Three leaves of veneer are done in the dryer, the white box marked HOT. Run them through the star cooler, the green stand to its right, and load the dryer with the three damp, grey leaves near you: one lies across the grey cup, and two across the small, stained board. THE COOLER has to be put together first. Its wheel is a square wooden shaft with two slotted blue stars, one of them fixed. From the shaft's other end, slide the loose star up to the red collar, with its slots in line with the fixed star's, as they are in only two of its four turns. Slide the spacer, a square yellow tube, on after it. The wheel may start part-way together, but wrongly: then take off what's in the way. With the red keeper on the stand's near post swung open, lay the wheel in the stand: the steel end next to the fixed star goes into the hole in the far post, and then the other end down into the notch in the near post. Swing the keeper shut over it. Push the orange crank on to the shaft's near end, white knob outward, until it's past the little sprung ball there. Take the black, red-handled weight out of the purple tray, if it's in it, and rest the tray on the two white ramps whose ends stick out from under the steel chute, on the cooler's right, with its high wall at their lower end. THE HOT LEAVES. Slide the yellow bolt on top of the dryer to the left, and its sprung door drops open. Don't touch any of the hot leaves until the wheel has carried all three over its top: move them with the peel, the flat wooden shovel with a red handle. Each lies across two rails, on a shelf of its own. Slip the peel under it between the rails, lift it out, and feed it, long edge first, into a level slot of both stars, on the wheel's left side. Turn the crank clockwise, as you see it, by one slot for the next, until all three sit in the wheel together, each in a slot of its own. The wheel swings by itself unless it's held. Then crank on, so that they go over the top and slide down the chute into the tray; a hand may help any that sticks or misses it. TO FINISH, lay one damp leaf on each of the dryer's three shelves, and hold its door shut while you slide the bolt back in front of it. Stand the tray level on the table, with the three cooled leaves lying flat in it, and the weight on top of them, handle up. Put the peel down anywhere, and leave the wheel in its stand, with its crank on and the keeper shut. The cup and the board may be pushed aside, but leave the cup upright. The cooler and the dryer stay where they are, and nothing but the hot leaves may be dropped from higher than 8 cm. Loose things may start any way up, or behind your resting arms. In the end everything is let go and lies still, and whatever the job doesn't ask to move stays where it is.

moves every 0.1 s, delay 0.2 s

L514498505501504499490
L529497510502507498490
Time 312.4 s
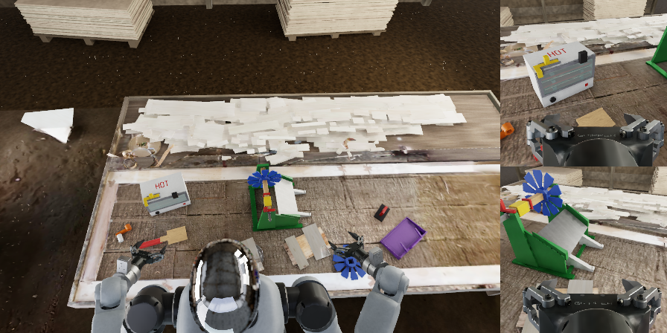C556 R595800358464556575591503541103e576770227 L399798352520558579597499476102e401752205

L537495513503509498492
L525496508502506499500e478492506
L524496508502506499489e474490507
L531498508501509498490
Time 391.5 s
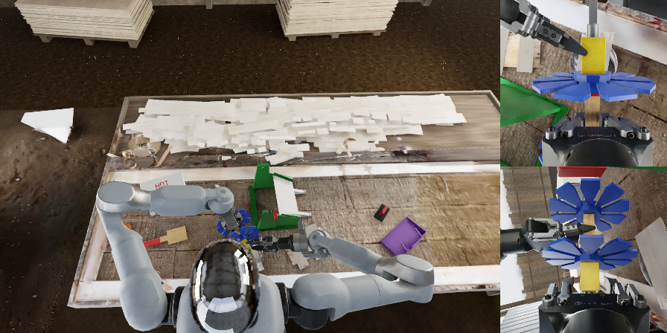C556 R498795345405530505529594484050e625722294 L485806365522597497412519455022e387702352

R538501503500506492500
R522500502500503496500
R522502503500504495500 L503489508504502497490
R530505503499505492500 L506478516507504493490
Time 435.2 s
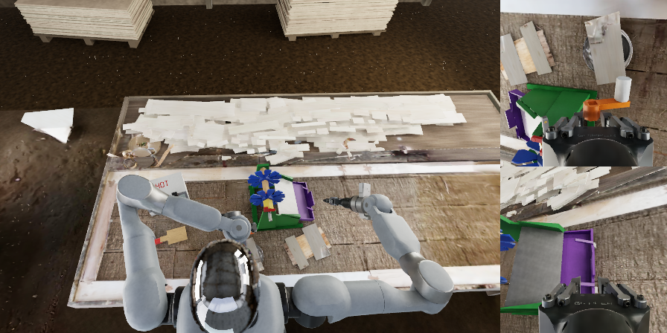C556 R591807403459579547590542507028e627714286 L499795363520592533404525491028e402700359

L524501506499499494490e504521503
L520502504499500496490e504521502
L520502503498500496490
L519501505499500495490
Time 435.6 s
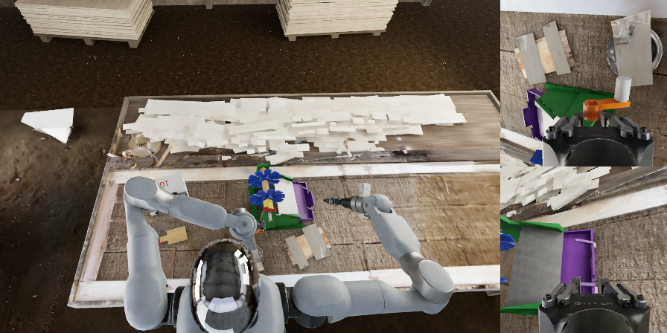C556 R591807403459579547590542507028e627714286 L510796365528591531406533489028e405706360

L516500504499500496490
L513501502499500497490
L511500502e502516500
L509500502500500498490e501517500
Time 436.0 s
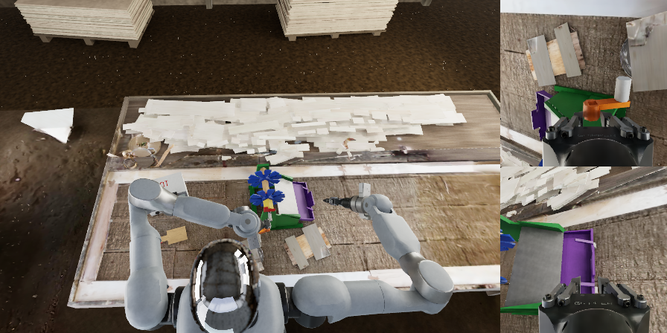C556 R591807403459579547590542507028e627714286 L516796366533590530408538489028e407711361

L509501500
L508500502500500498490
L508500502
L507500502499500498490
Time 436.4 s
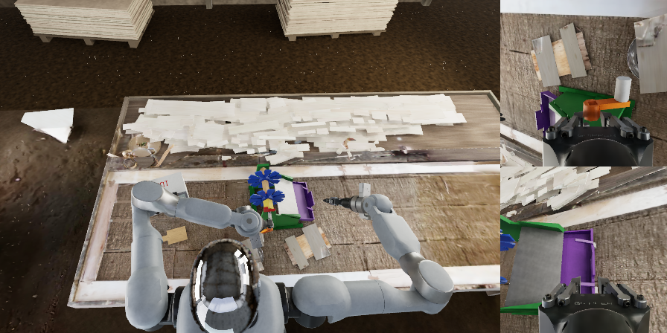C556 R591807403459579547590542507028e627714286 L520797367535589530409540489028e408715361

L505499501e500510499
L502499501e499509499
hold
hold
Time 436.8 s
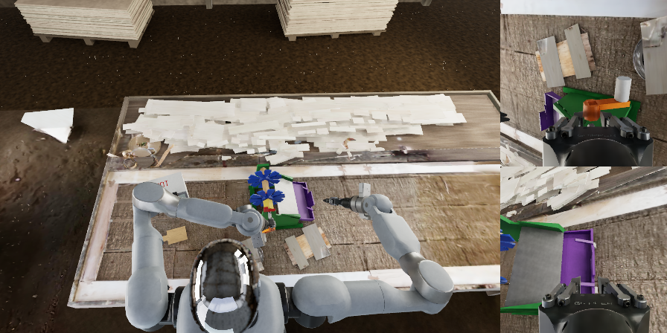C556 R591807403459579547590542507028e627714286 L522797367537588529410541489028e408717361

hold
L500500506502499495490
L499500510503499491490
L497501506501500492490
L498501503500501496490
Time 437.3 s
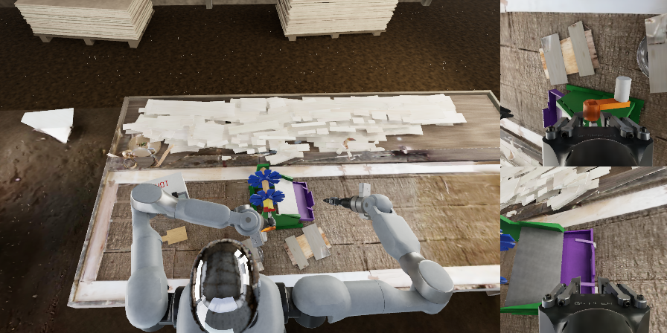C556 R591807403459579547590542507028e627714286 L522796369541586531412546489028e406719360

L500500505e494509496
L501499505e497509497
L500500505
L499500507
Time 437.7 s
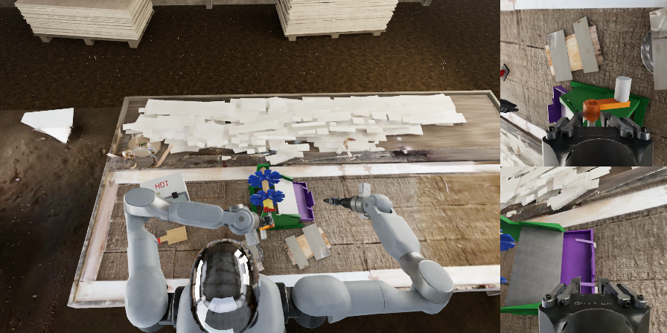C556 R591807403459579547590542507028e627714286 L521797371545584531414550490028e400723358

L499500507
L500500504
L500500502
hold
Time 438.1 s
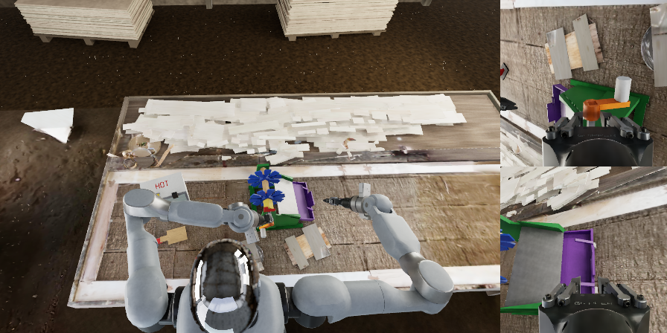C556 R591807403459579547590542507028e627714286 L521797373545584531414550490028e399724357

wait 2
L500500507
L499500512
L499499511
L499500509
L499500507
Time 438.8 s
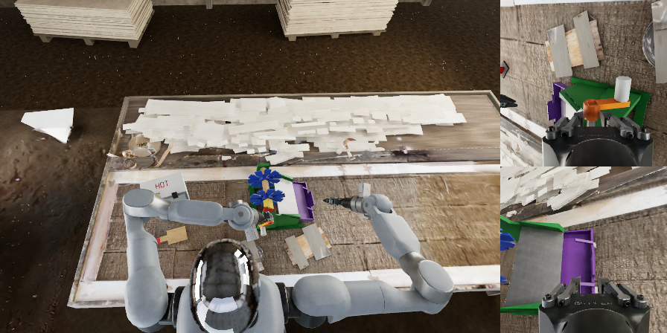C556 R591807403459579547590542507028e627714286 L521797375546584531414551490028e399724357

L499500509
L499500506
L499500505
L499500506
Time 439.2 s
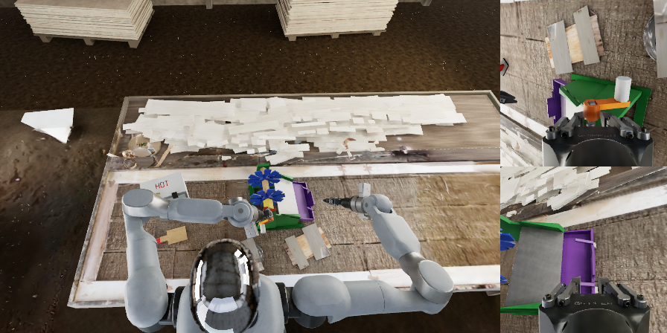C556 R591807403459579547590542507028e627714286 L521797379546583531414551489028e398724357

L499500507
L499500508
L499500504
L499500503
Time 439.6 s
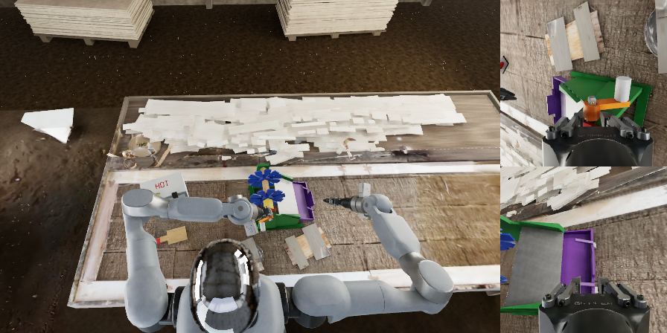C556 R591807403459579547590542507028e627714286 L520797381546583531414551489028e398723357

L499500503
L499500503
L499500503
L499500503
L499500503
L499500503
L499500503
L499500503
L499500503
L499500503
L499500503
L499500503
L499500503501499500526
L499500503501499500526
L500500502500500500522
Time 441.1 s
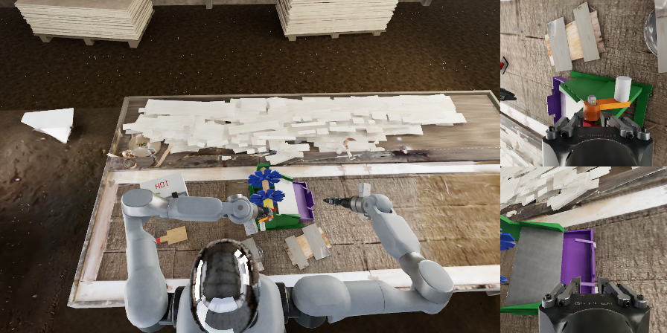C556 R591807403459579547590542507028e627714286 L520797381546583531414551490029e398723357

L500500498499501500508
hold
hold
hold
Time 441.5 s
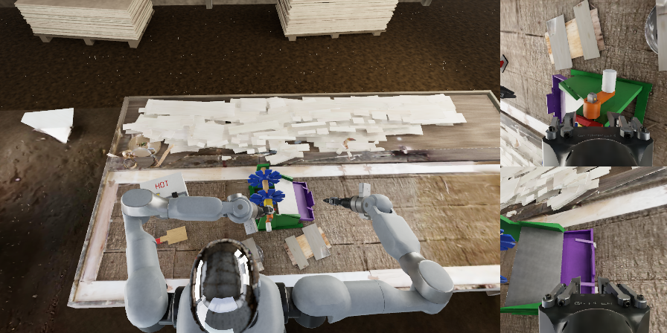C556 R591807403459579547590542507028e627714286 L520797382546583531415551489052e398723357

hold
hold
hold
hold
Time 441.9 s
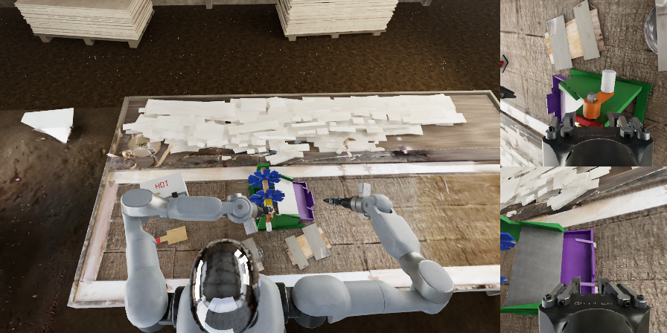C556 R591807403459579547590542507028e627714286 L520797382546583531415551489052e397723357

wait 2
L491484494
L482467488
L474469487500496499500
L470483487498493499500
L470494486496494500500
